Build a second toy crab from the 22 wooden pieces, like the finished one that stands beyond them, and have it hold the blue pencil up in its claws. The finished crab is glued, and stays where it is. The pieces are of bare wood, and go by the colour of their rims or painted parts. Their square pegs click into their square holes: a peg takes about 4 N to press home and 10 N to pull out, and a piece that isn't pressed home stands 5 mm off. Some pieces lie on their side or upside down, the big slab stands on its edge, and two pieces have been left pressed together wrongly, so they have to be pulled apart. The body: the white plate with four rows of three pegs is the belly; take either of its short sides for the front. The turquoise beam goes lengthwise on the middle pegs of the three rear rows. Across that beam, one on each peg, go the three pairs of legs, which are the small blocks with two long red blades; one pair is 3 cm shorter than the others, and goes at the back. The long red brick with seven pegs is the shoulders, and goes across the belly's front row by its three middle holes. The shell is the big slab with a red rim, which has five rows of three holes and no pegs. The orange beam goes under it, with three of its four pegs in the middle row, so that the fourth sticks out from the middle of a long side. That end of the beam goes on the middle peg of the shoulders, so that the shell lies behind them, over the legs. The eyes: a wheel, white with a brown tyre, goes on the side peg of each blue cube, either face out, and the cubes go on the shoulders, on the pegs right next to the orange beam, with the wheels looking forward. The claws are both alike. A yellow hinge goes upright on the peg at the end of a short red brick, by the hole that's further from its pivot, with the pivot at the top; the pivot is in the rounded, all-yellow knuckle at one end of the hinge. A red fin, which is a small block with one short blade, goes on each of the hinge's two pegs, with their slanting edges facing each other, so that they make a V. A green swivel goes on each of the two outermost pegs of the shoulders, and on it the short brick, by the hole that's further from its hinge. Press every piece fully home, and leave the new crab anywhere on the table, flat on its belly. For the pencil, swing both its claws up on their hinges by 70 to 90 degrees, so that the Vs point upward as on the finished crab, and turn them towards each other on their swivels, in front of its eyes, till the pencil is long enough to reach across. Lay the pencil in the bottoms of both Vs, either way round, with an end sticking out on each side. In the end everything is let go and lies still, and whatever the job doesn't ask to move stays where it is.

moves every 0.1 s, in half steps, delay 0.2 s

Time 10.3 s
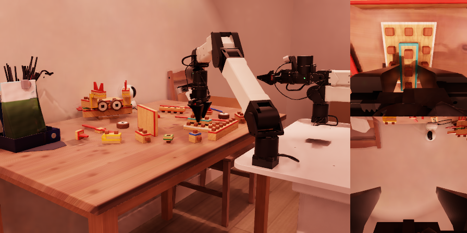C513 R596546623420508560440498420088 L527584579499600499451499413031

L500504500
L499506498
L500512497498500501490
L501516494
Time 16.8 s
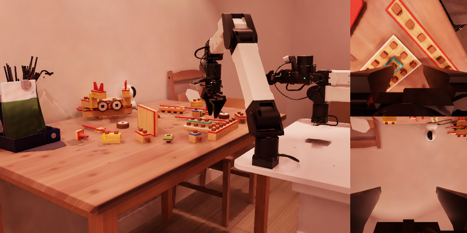C513 R596546623420508560440498420088 L539576570499600497533498406053

L517490483501456502500
L516490481501456502500
L516490481500458500500
L516490481500458500500
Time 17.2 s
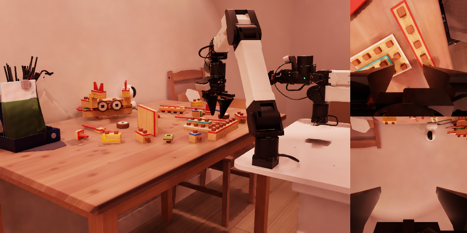C513 R596546623420508560440498420088 L543575567500600497557498418053

L511492487501472502500
L510492490501474502500
L509494489500474500500
L508494487500474500500
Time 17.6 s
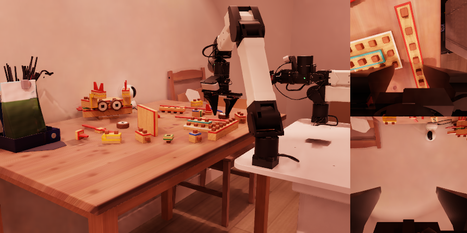C513 R596546623420508560440498420088 L545574564500600498574498432053

L509496489500476500500
L509500489500478500500
L509504489500480500500
L507502493500486500500
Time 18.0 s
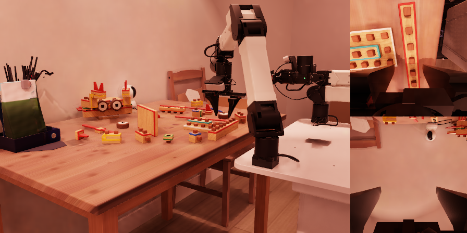C513 R596546623420508560440498420088 L546574563501600498583498444053

L504498495500492500500
L502496496
L502494496
L500494497
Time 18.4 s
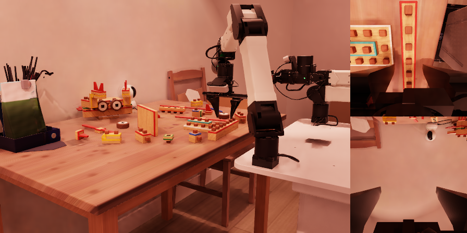C513 R596546623420508560440498420088 L547575562501600498587498451053

L500494497
L500496497
L500498497
hold
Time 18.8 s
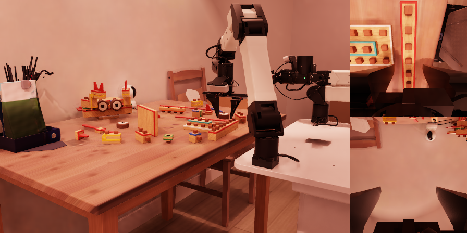C513 R596546623420508560440498420088 L547575562501600498587498451053

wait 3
L500522500
L500544500
L500550503
L498544504
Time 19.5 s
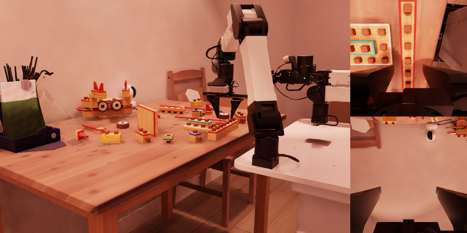C513 R596546623420508560440498420088 L547577561501600497587498451053

L498530504
L498520504
L498512504
L498508501
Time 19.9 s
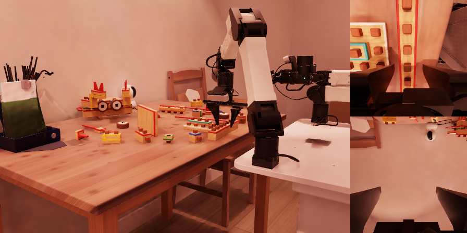C513 R596546623420508560440498420088 L547584561501600498587498451053

L500506500501500502465
L500506500500500503465
L498504501498500501480
L498502501500500500489
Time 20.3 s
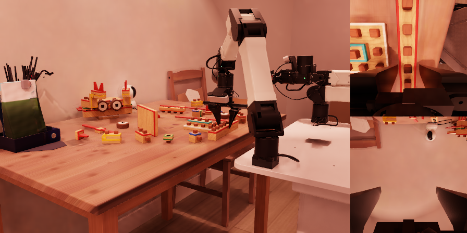C513 R596546623420508560440498420088 L548585561501600498587499452031

L497502500500500500489
L498502501500500500489
L498474501
L497446502
L485446521
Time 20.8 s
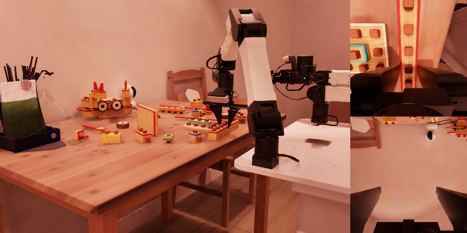C513 R596546623420508560440498420088 L548584562501600498587498452031

L478462531
L477480529
L482486520
L487488517
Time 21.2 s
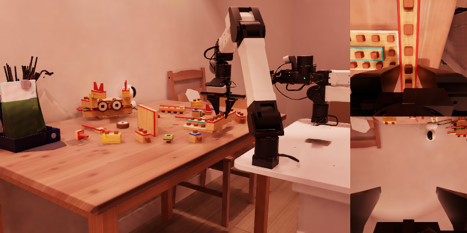C513 R596546623420508560440498420088 L544576568500600499588499452031

L491496514
L492502513
L491504511
L493502510
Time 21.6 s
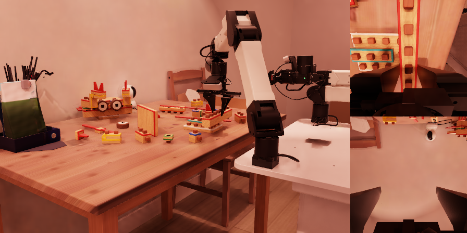C513 R596546623420508560440498420088 L542575571500600498588499452031

L493502510
L491504511500504500490
L493502507
L495500504
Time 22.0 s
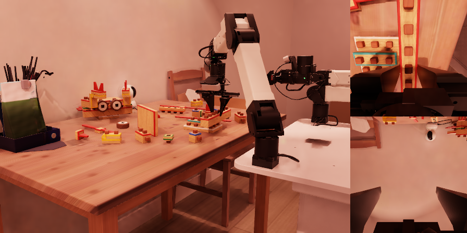C513 R596546623420508560440498420088 L541576573500600498588499452031

hold
hold
hold
L497502500
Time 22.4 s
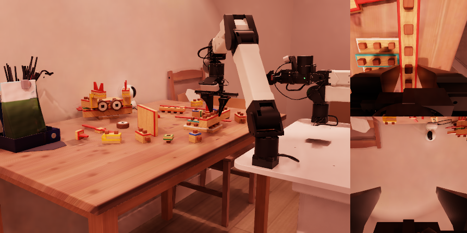C513 R596546623420508560440498420088 L540576574500600498587499451031

L493506500500498500490
L494508502
L497508502
L497506502
L497506502
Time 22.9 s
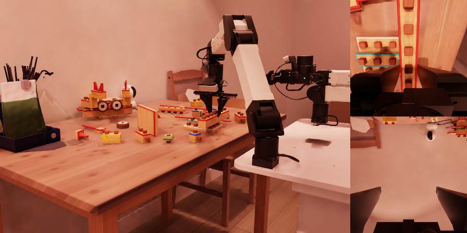C513 R596546623420508560440498420088 L539577574500600498587499451031

L498506501
L500504503
L501504502
L501506502
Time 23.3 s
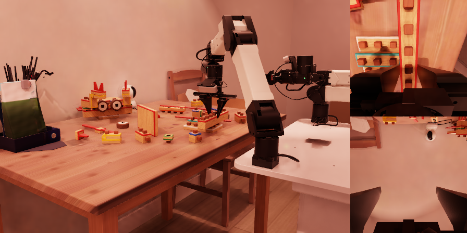C513 R596546623420508560440498420088 L539578574500600498588499452031

L498508501
L498508501
L498508501
L500510500
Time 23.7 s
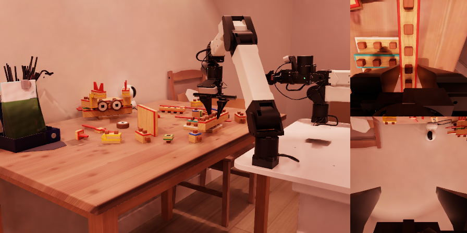C513 R596546623420508560440498420088 L539579574500600498588499452031

L500514500498500501490
L499516498
L499516498
L499514498
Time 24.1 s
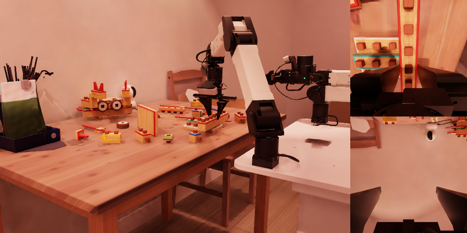C513 R596546623420508560440498420088 L539579574500600498588499452031

L499514498
L498514497
L498514497
L499514498
L499514498
L498512497
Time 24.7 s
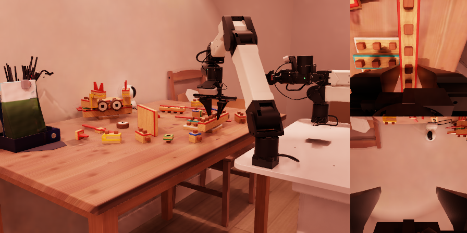C513 R596546623420508560440498420088 L539579574500600498588499452031

L498512497
L498514497
L498514497
L499512496
L499512496
L498514497
L499518496494500499490
L499524496494500499490
L501526494
L500530493494500499490
L501534492492500499490
L501534492492500499490
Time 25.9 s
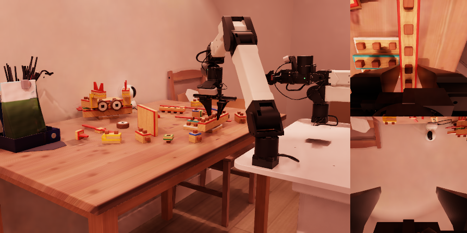C513 R596546623420508560440498420088 L539579574500600498587499452031

L500530493
L500528493
L501526492
L500500500500500500490
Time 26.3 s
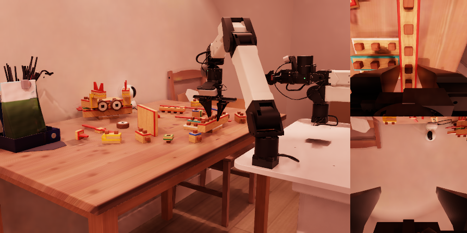C513 R596546623420508560440498420088 L539581574500600497587498451031

L500500500
L500506497
L499504498
L499504498
L499504498
L502508499
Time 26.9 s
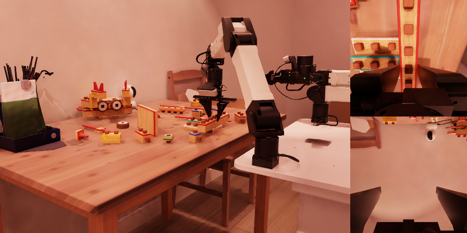C513 R596546623420508560440498420088 L539581574500600497587498451031

L502514499
L499512498
L499512498
L499506498
L499500498500498500490
L498502501500498500514
L498502501500500500510
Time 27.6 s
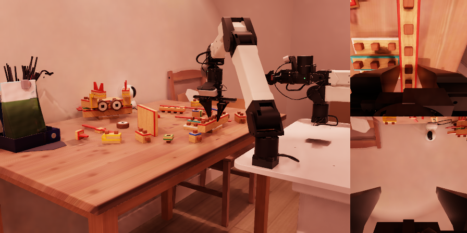C513 R596546623420508560440498420088 L539581574500600497587498451031

L500502500500500500506
L500496500
L498496501
L500494503
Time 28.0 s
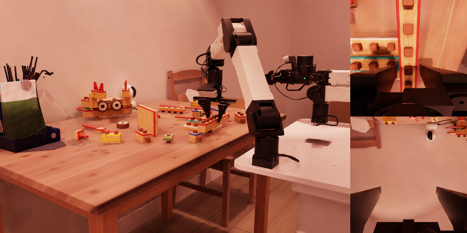C513 R596546623420508560440498420088 L539582574500600497587498451041

R474514494490496490466 L498464497
R447528489480492480466 L494436492503500500500
R460512492488494487479 L496448491
R465500496491496494500 L484462472509506499500
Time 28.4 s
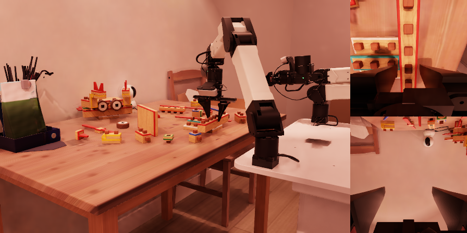C513 R593549622420517557442498419067 L539579574500600497587498451041

R458508493487496489500 L474466454514510499500
R450514489484494485500 L466454453523512501500
R469504495491496491500 L479470478517510500500
R471506494491496491500 L481474477514512502500
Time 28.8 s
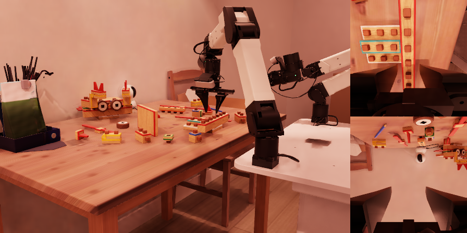C513 R585553620420531551445497416054 L535570567500600503586502449041

R459514490488494487500 L477470462518514504500
R450518489485494483500 L468456452523514508500
R468510493490496490500 L477470475516510505500
R470510492492496489500 L480472475515512507500
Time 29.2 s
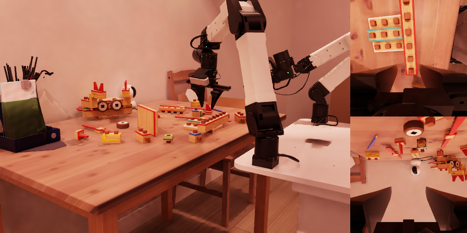C513 R578557618422545544449496414054 L529563558498599516582511445041

R460518489490494483500 L476468463517514510500
R453524487486494478500 L465456451521514515500
R471516491489496485500 L476470473515510511500
R470518489489496485500 L478472474514512512500
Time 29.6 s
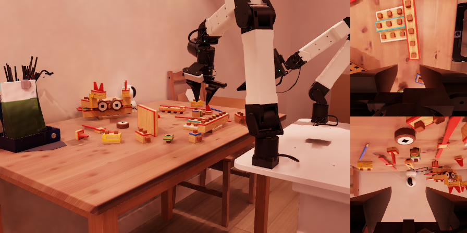C513 R571559616427556539451496413054 L524557549493597525578521441041

R459524488489494481500 L473466463516514515500
R451526484486492478500 L463454453518514519500
R472518488491496484500 L477470475512512513500
R472520488491496484500 L480472475509512516500
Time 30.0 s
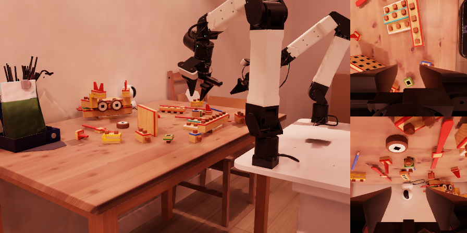C513 R564563615433566533453496412054 L518551541486593534573533439041

R461524487489494478500 L473464463512512521500
R454528484488492477500 L464454454516512525500
R453532482488492474500 L464454457513514528500
R453534482489492471500 L466456456509516530500
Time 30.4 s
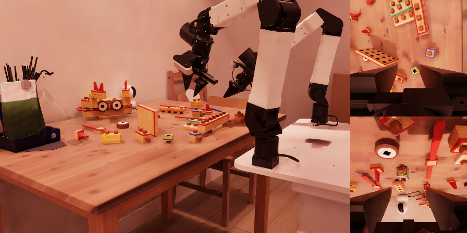C513 R557566613440576527456497410054 L513545533478589540565544438041

R458530483490494473500 L468458459508514529500
R458532483491494470500 L468458459507514530500
R454536481491494467500 L466456456506514533500
R462534481492494471500 L469458463505512531500
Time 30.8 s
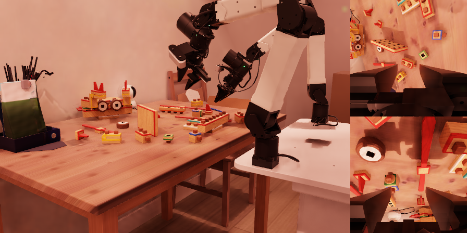C513 R548569611451585521459499409054 L507539525468583545555555437041

R471536484493494473500 L471458467504512529500
R472536488494496477500 L471460467501512529500
R477534489496496481500 L475462469501510529500
R486528491497496485500 L482472481502510523500
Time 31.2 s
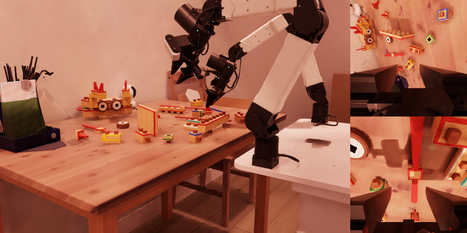C513 R539574609465592516462501407054 L502533516457576548542564436041

R495516494497498490500 L485474486501508519500
R501510494498498494500 L485474489500508517500
R504508495 L487476489500506517500
R502508496 L490476493502506516500
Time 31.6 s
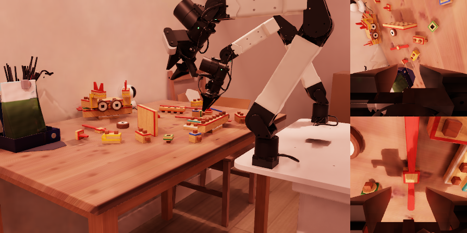C513 R536577609471595514463502407054 L498530510450572548533567434041

R502508496 L489478495502506513500
R502508496 L489480495502506513500
R502506496 L489478495502506513500
R500504497 L489478495501504514500
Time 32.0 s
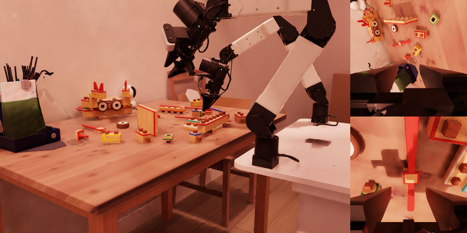C513 R536577608472595513463502407054 L496528508446569548528569433041

L494482499501504512500
L497484502501504509500
L496486505503504508500
L496488505502504506500
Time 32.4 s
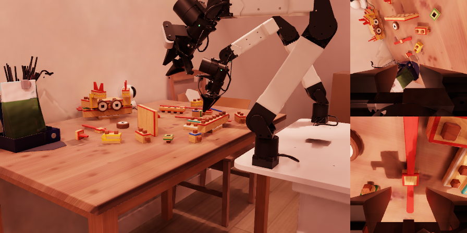C513 R537578608473595513464502407054 L495526506444567548525569432041

L496488505502504506500
L498488504504502505500
L498488504504502505500
L500492503
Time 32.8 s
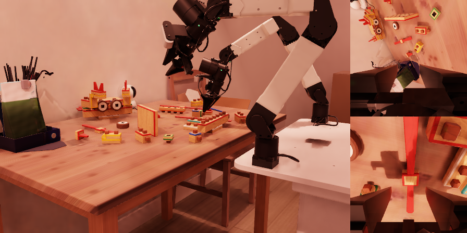C513 R537578608473595513464502407054 L495526506444567549523570432041

L498496501
hold
hold
hold
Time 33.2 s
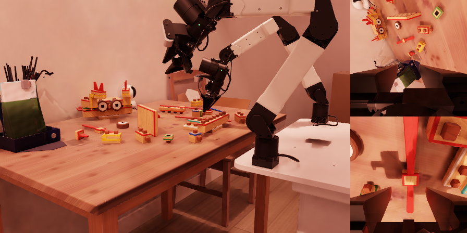C513 R537578608473595513464502407054 L495525506443565550522571433041

hold
R492520503
R483538507
R481542508
R481534508501502504500
R486520508
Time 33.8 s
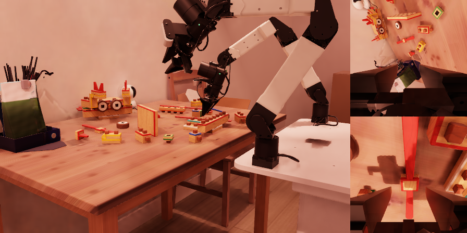C513 R535583608474596513464503407054 L495525507443565550522571433041

R490514507
R496506505
R499504506
R499500506500500500465
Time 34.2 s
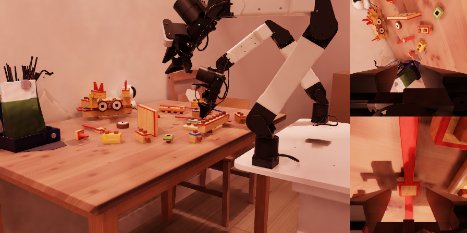C513 R533587609472595513464502407054 L495525507443565550522571433041

R499500506500502500465
R501500504500502500479
R501502504500502500489
R501502504500500500489
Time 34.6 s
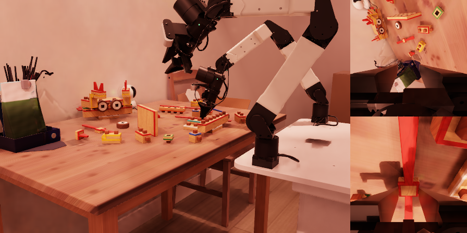C513 R533587609472595513464502407031 L495525507443565550522571433041

R501500502500500500489
R500470500
R502438499
R502422486500486500490
R503424473500470497490
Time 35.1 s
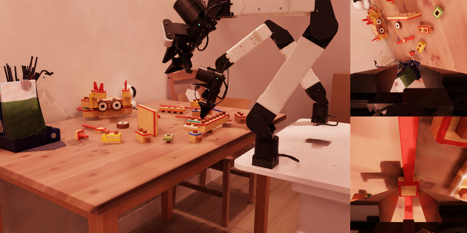C513 R533585609473595512464502407031 L495525507443565550522571433041

R506446464500460493490
R505458459501456492490
R505464462501456494490
R503466460501456494490
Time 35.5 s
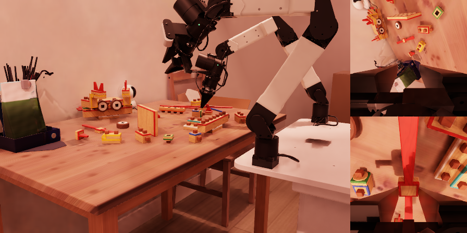C513 R533572605473596507483503401031 L495525507443565550522571433041

R503470460500456497490
R503474460500456497490
R505480459500456497490
R502480459499456498490
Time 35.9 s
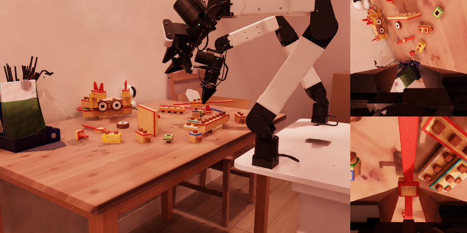C513 R534567600475597501507503400031 L495525507443565550522571433041

R502486459499456498490
R503490460497456500490
R505496459497454500490
R504498458497454500490
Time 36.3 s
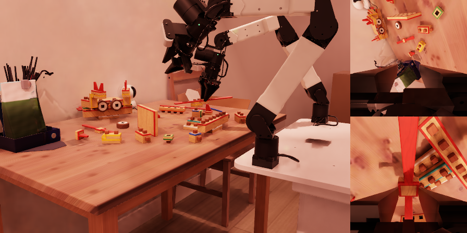C513 R534564594476597494536503407031 L495525507443565550522571433041

R501500457496454501490
R504502458496456501490
R504506458497456502490
R504510458495456504490
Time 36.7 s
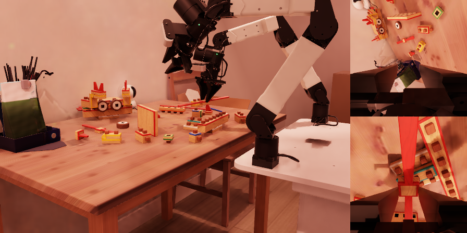C513 R534564590479597487557502418031 L495525507443565550522571433041

R501516457495456504490
R502520462495458504490
R502512472495470504490
R500512480495482504490
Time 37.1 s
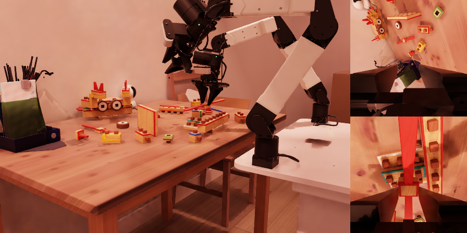C513 R534568584482596480579502438031 L495525507443565550522571433041

R500516483497488502490
R500516483496490501490
R500514483496492501490
R501514484496494501490
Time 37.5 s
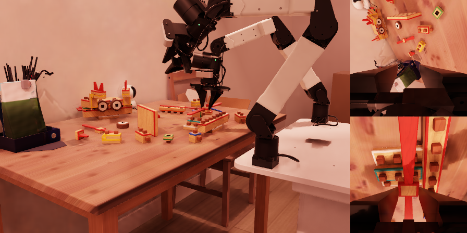C513 R533570582482596478583502444031 L495525507443565550522571433041

R501514484496492501490
R501512484496492501490
R501508487496494501490
R502504489
